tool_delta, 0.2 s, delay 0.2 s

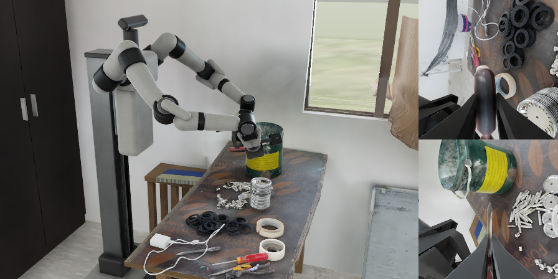R 181 675 1743, 17 50 85, 21 82 -53, 3. L 112 677 1753, -22 56 -80, 0 82 58, 20. Camera 924, 0 34 94, 100 0 0

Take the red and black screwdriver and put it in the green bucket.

R500501500500500500523 L499500501500500500480
